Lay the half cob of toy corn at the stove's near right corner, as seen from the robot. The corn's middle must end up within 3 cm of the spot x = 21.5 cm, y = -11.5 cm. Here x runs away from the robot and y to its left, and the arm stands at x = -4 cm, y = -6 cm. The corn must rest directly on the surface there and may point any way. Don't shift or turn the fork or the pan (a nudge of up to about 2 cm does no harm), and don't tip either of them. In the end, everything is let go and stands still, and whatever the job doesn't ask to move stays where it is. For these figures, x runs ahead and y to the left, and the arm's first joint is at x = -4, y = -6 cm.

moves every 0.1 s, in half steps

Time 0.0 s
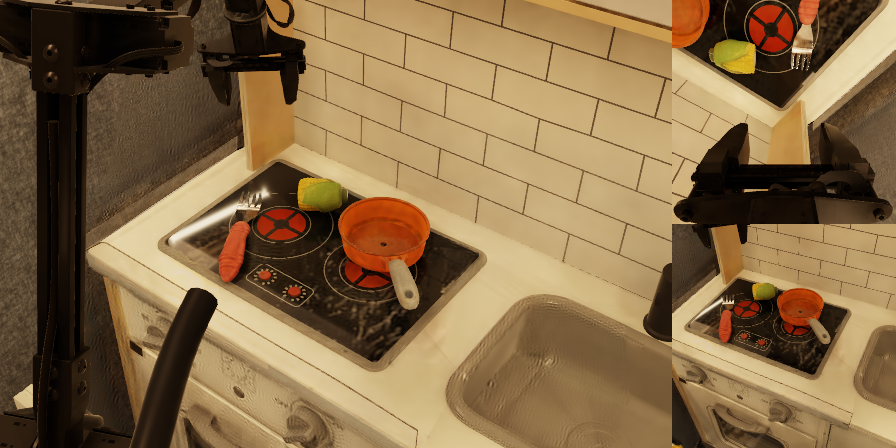C539 R480611434505597524400505502052

R508504498500516500500
R514508491500532502500
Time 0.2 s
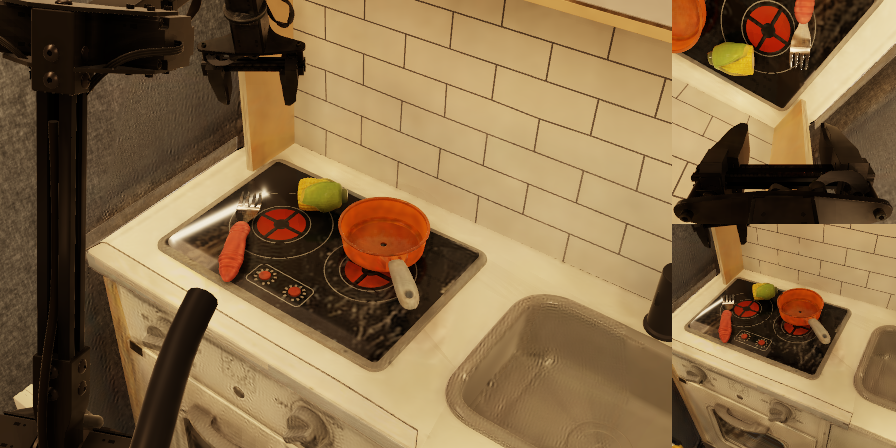C539 R480611434505597524401503510052

R516514491498536502500
R520514490498536500500
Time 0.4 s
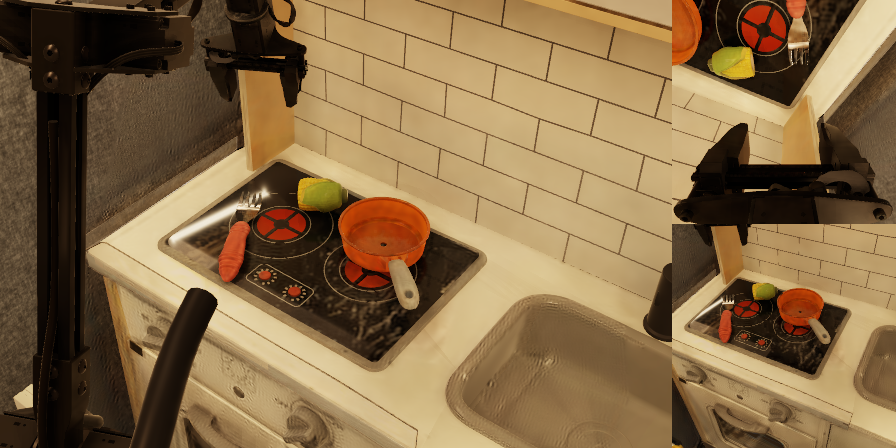C539 R481611434508597524403502523052

R524516487498538500500
R526518487498538500500
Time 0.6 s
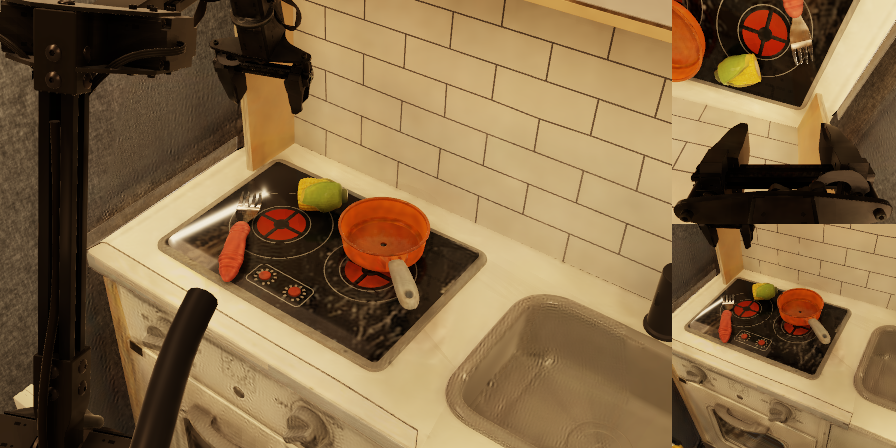C539 R483612434510597523407501536052

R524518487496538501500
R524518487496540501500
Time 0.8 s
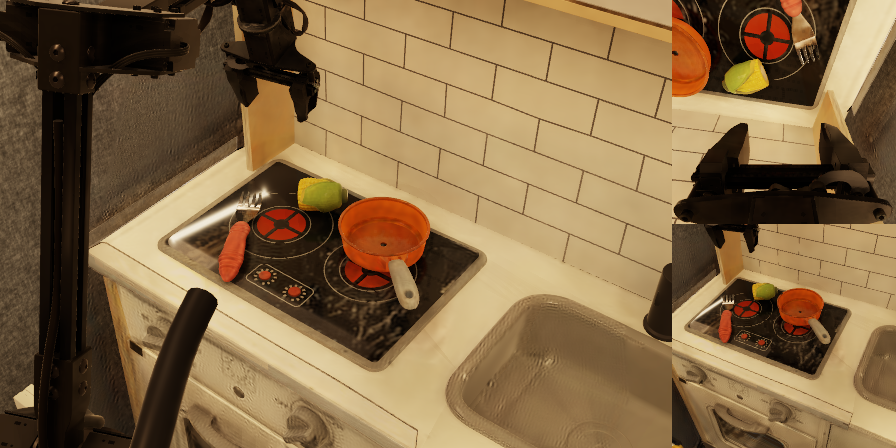C539 R485613433513597521413501549052

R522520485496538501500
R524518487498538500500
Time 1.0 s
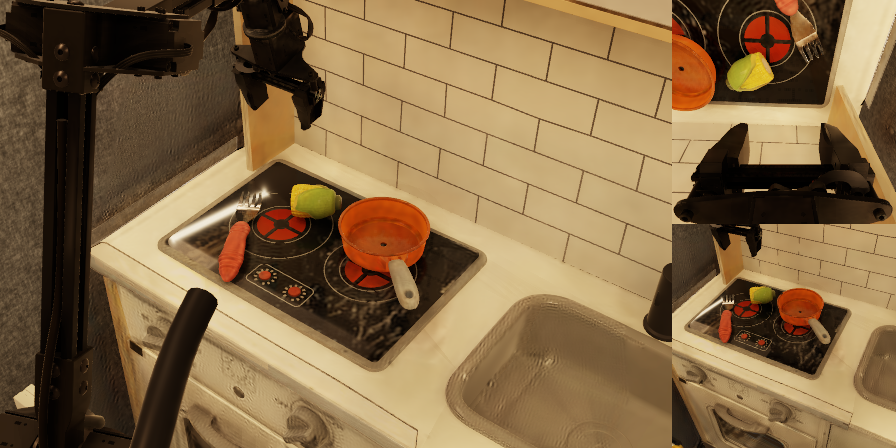C539 R487615433515597520421500561052

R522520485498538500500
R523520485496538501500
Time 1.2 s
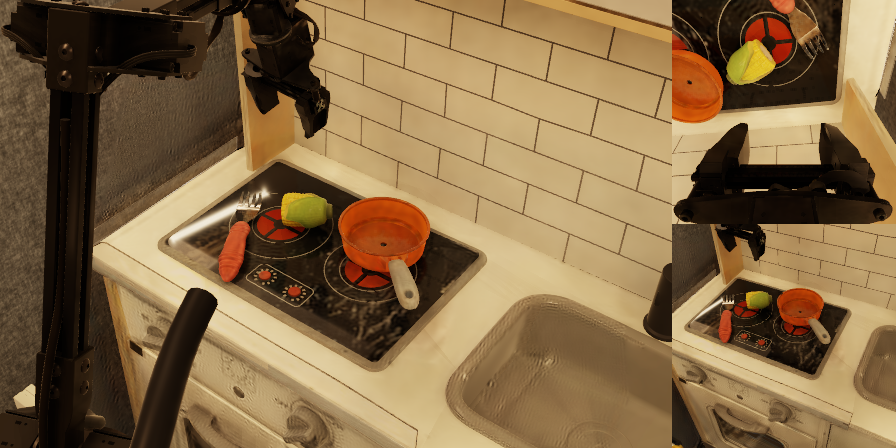C539 R489616432517597517430499572052

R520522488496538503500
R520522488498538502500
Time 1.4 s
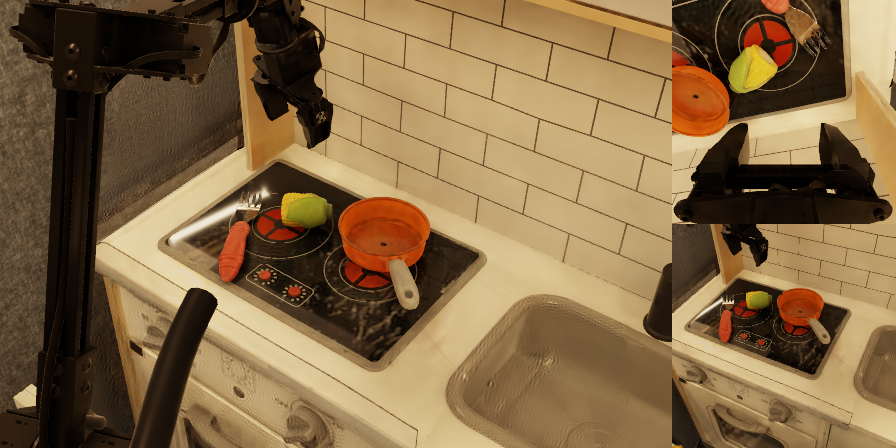C539 R490619432518597515441498581052

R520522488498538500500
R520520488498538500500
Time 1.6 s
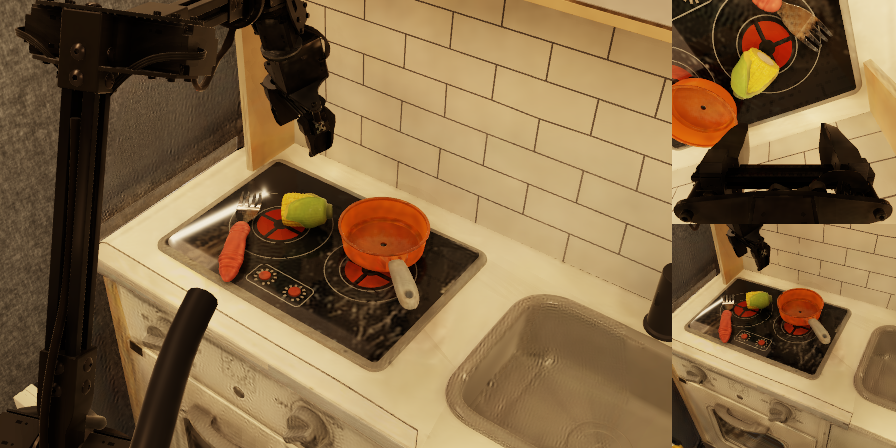C539 R491621431519597512453498588052

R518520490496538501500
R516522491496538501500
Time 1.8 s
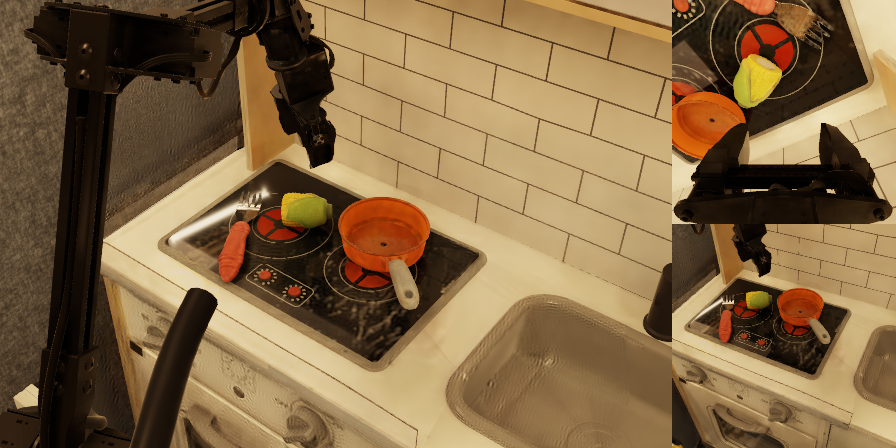C539 R493624430519598508466499594052

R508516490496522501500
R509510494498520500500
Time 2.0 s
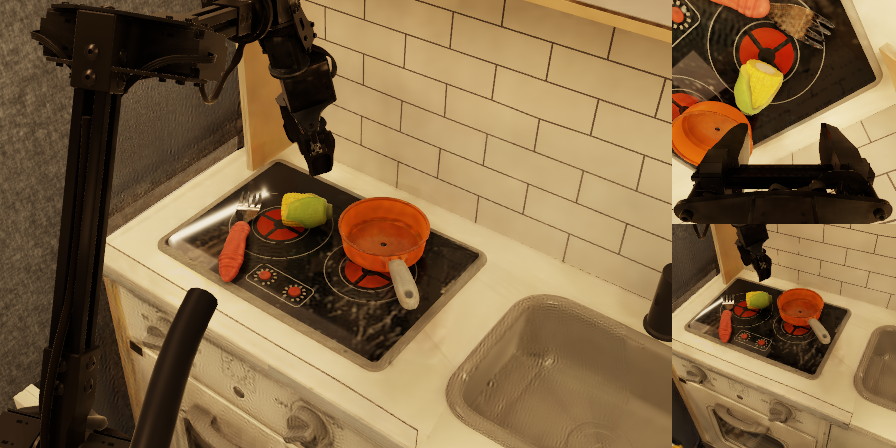C539 R493625430519598506473499596052

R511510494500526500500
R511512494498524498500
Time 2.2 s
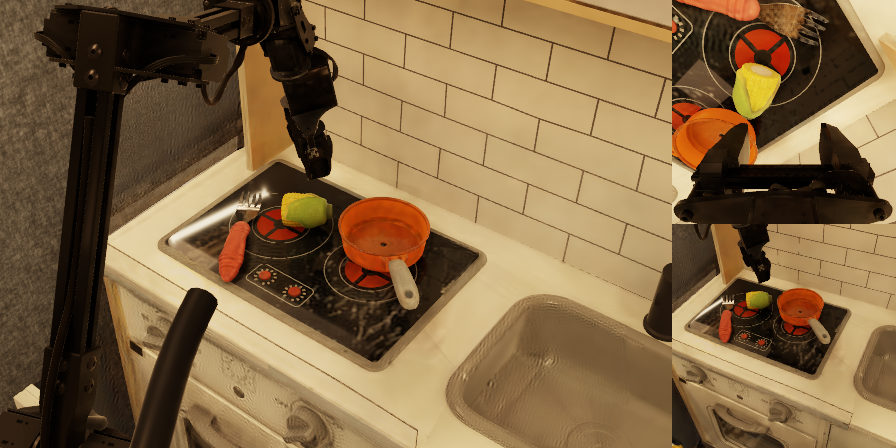C539 R493626430520598505482499598052

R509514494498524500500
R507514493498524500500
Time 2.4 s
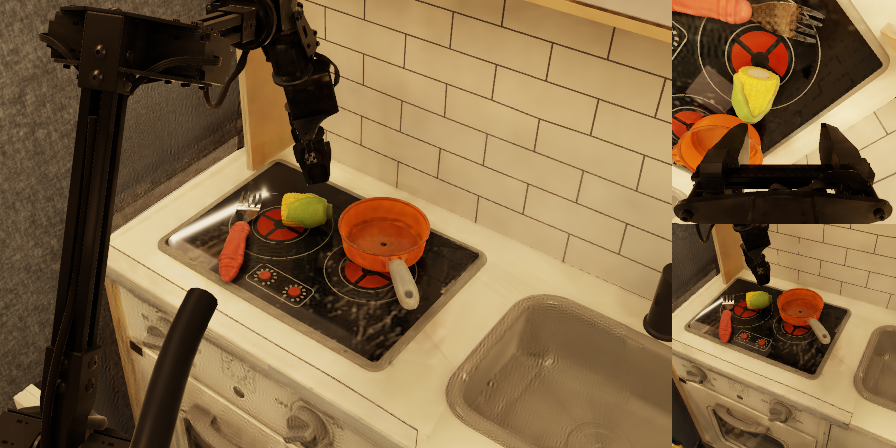C539 R494628430520598503490499600052

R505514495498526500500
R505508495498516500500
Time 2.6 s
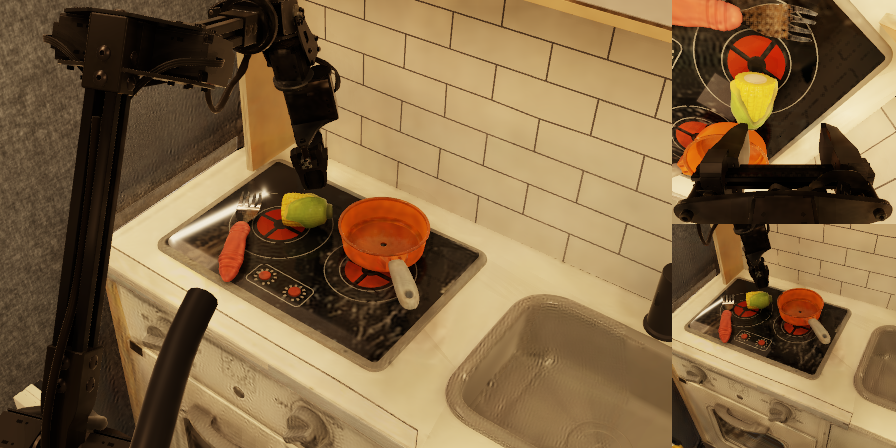C539 R494629429519598501498499600052

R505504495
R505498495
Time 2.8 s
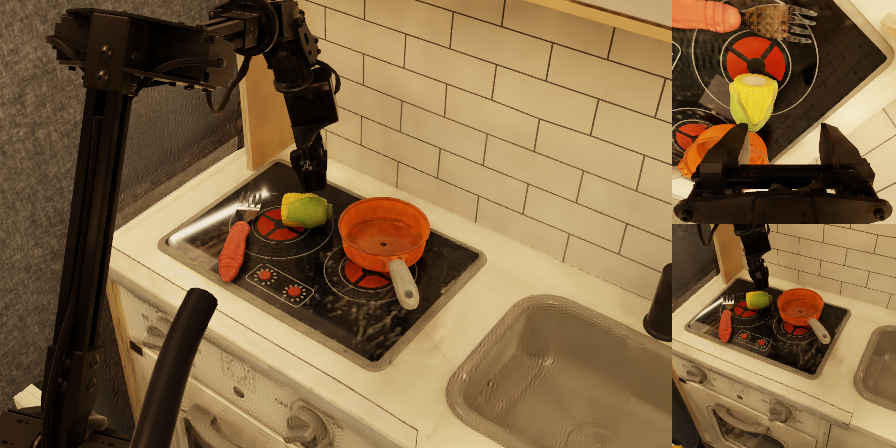C539 R494630429519598501499499600052

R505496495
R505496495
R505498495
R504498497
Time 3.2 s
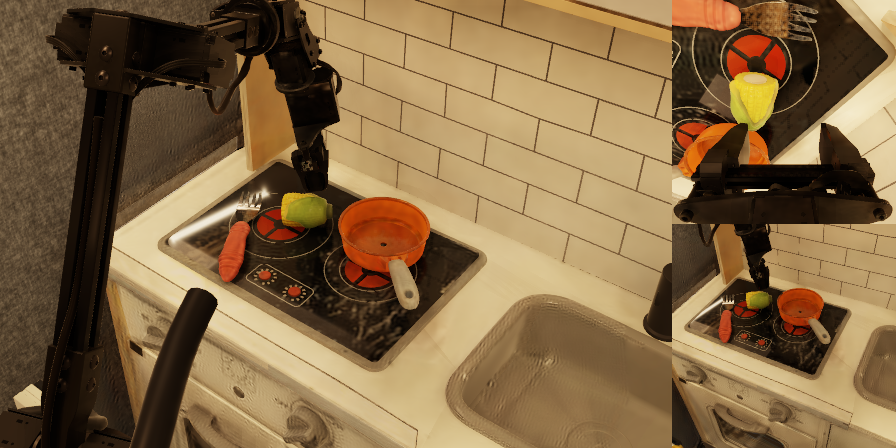C539 R494630429519598501499499600052

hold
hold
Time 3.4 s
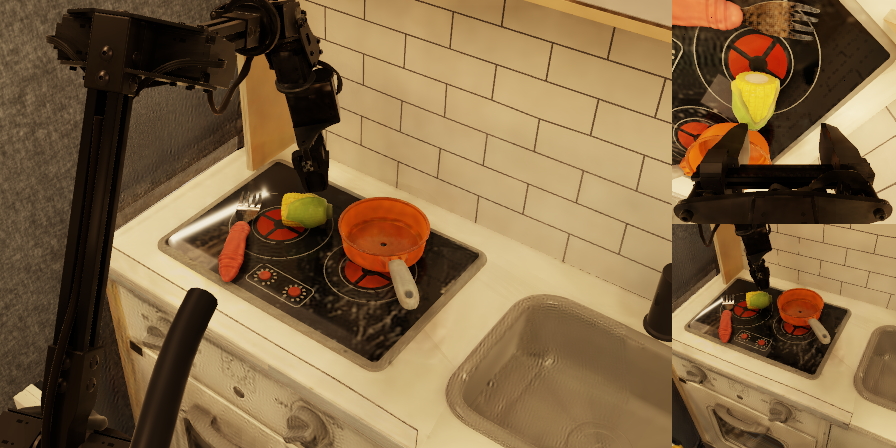C539 R494630429519598500499500600052

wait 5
R492498489
R486496482
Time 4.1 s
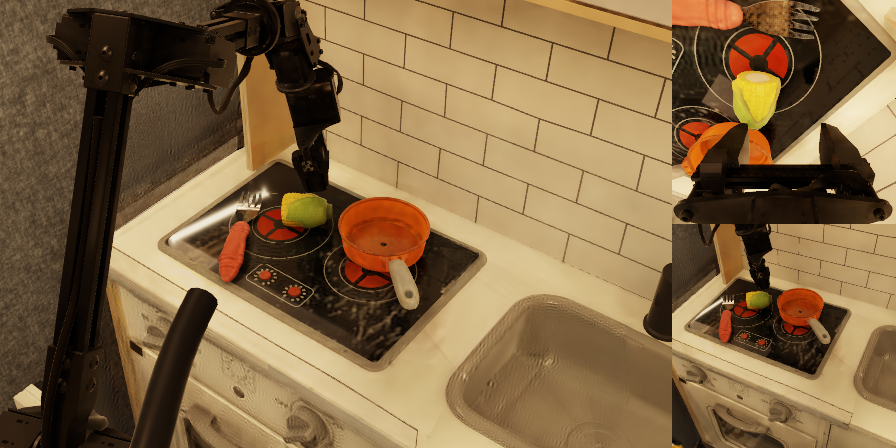C539 R494629428519598500500500600052

R484494483
R485496489
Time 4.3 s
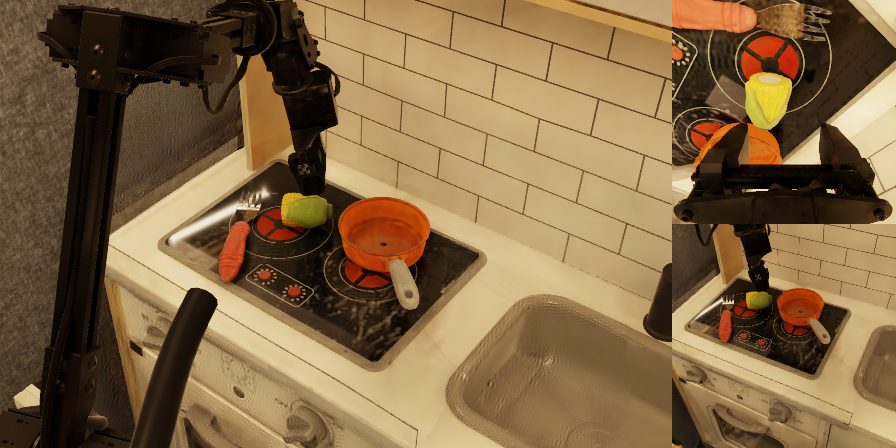C539 R494629426519598499501501600052

R486498493
R486500491
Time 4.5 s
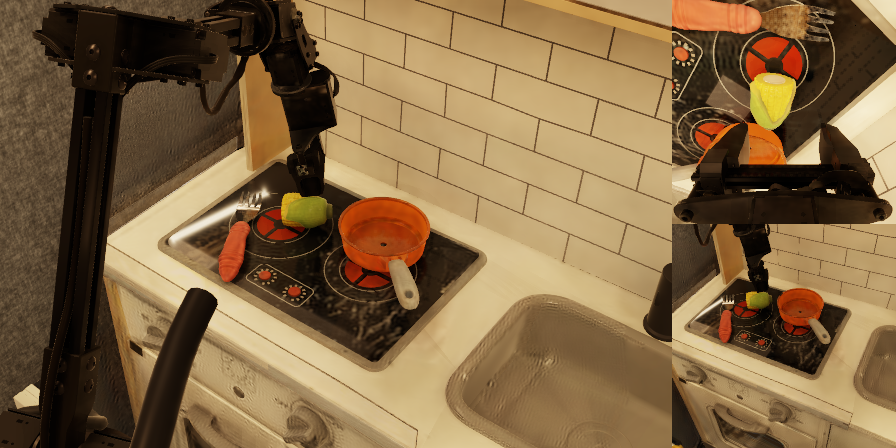C539 R493628425519598499502500600052

R484500491
R484500491
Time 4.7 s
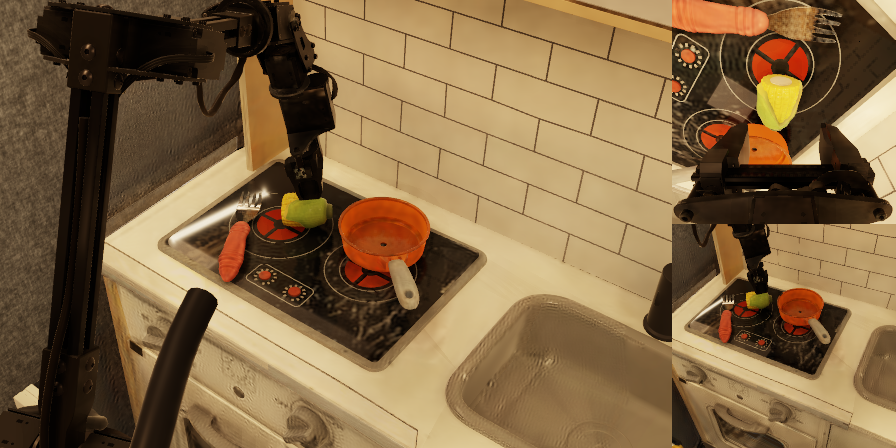C539 R493628424519598499502501600052

R484498491
R489500496
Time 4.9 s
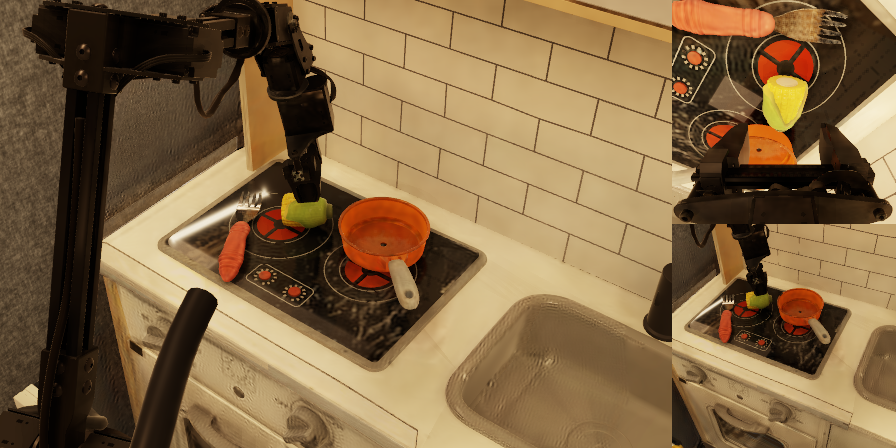C539 R493628423519598499503501600052

R490500502
R490500502
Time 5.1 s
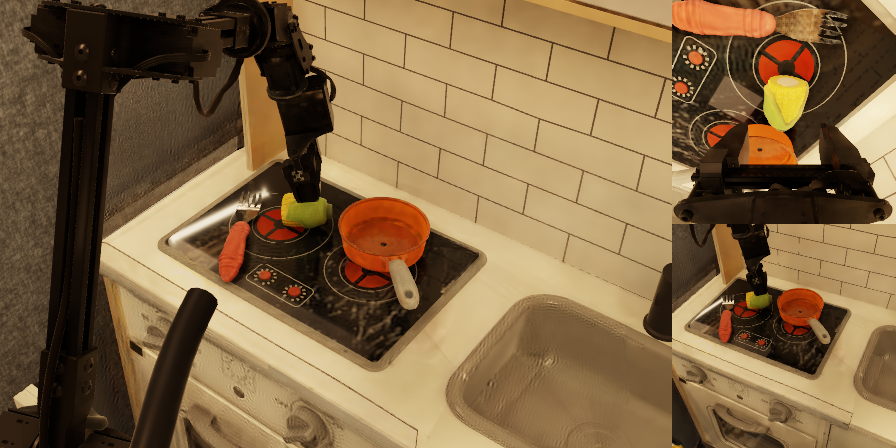C539 R493628423519598499503501600052

R490502502
R490502502
R490502502
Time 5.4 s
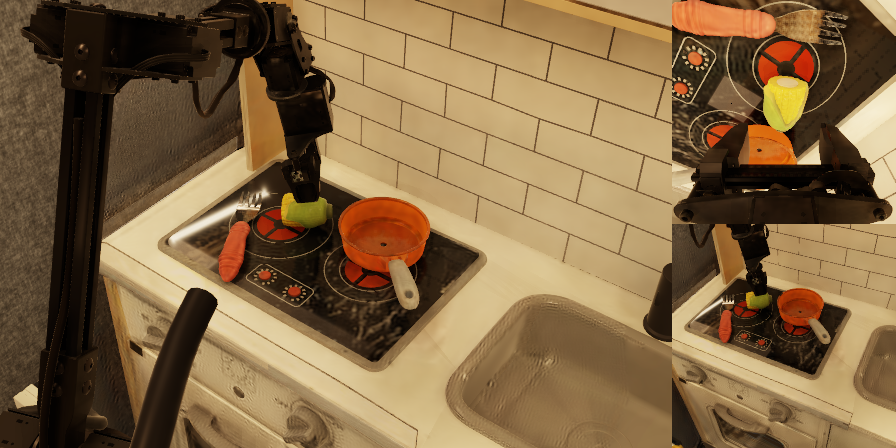C539 R492628423520598499503500600052

R492500502
R494502501
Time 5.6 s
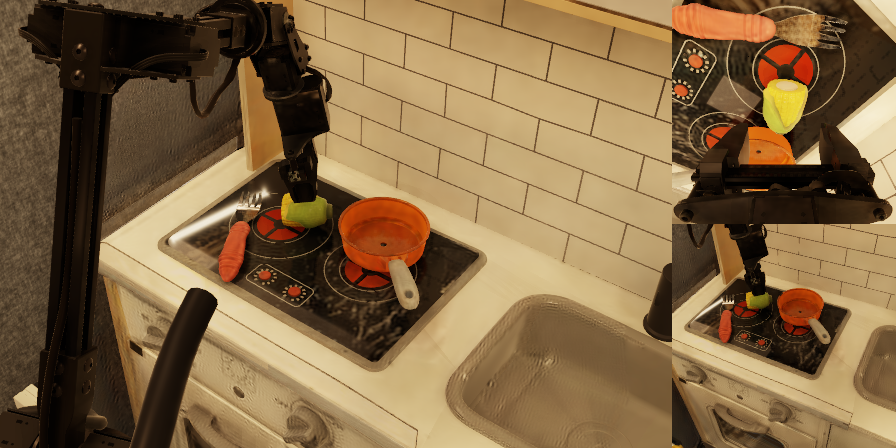C539 R492628423520598500502500600052

R498500502
hold
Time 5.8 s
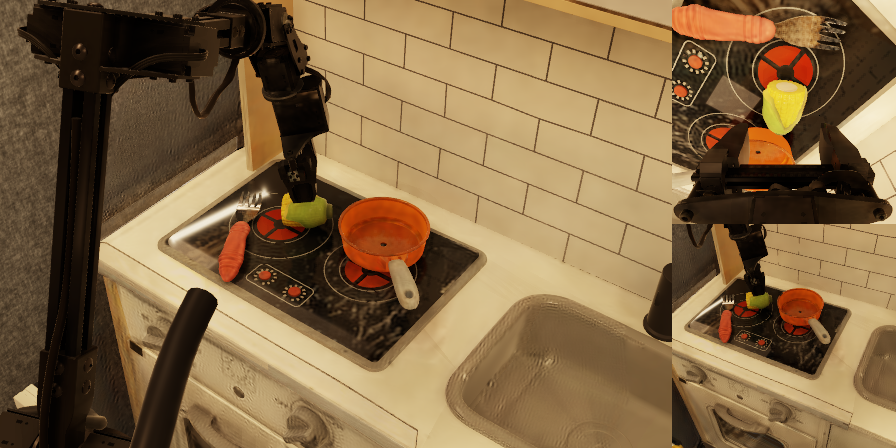C539 R492628423520598500502500600052

hold
R498518498
R495536497500504500500
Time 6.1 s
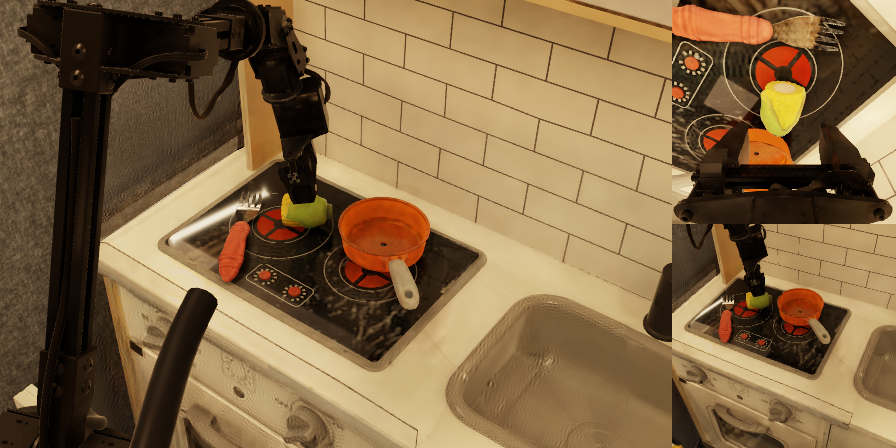C539 R492629423520598501502498600052

R497530495
R498526498
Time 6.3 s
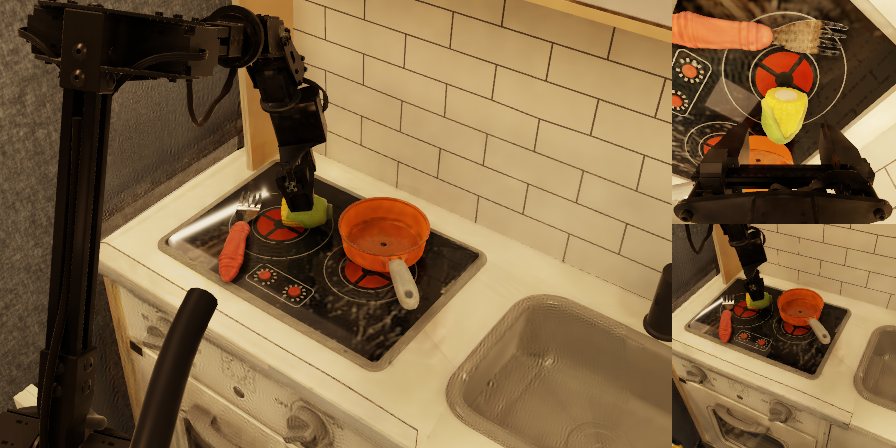C539 R491631423520598501503498600052

R500532498
R497534496
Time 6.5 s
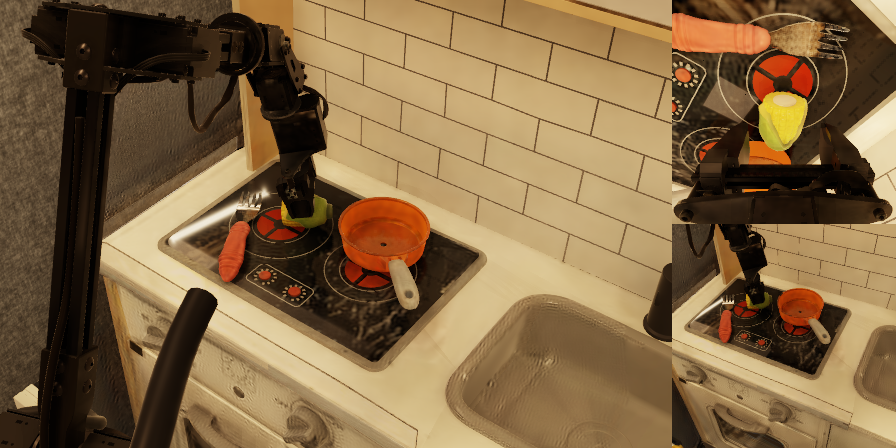C539 R491634423520598501504498600052

R499530496
R497520496
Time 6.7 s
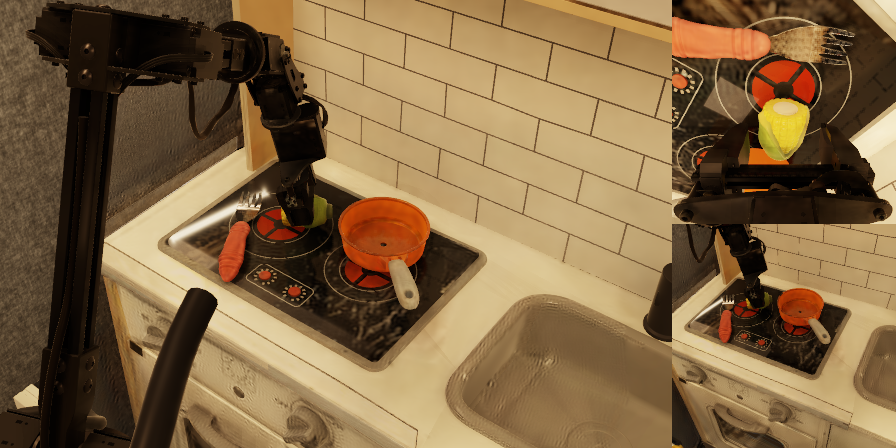C539 R491636423520598501504498600052

R499516496
R500518498
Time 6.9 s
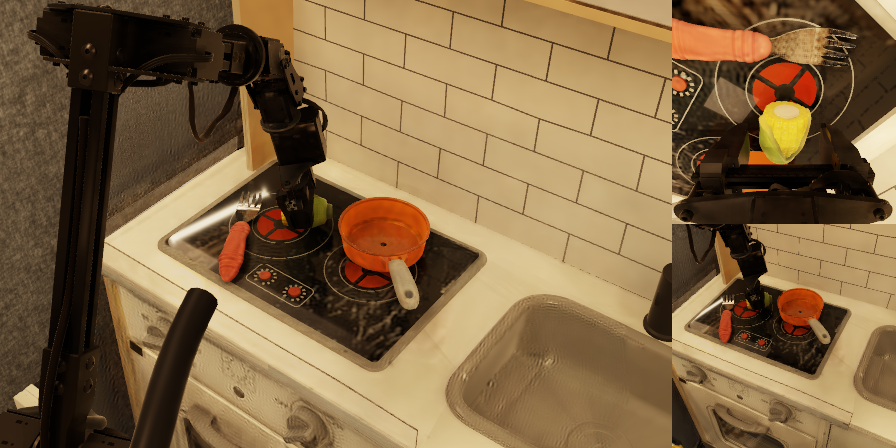C539 R491637423520598501503498600052

R500522498
R500522498
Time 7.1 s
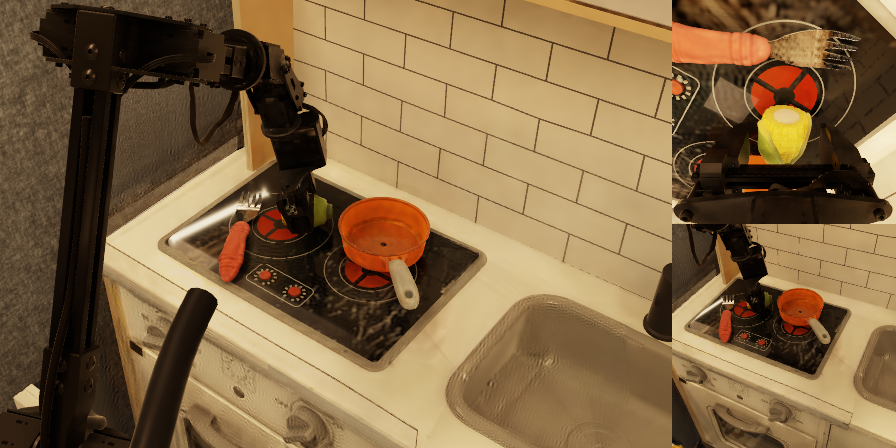C539 R491638423520598501503498600052

R500520498
R498514498498502500469
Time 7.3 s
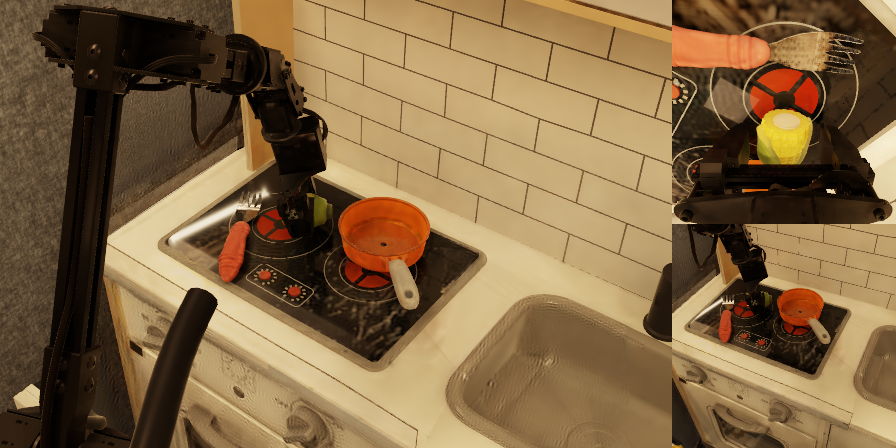C539 R491639423520598501504498600046

R500508498498502500469
R502506498498500500482
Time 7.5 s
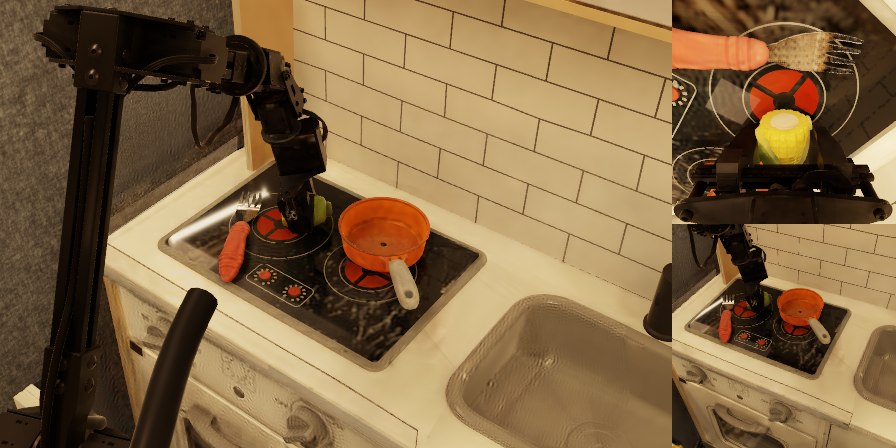C539 R491639423520598501505498600035

R500508498498500500486
R500508498498500500487
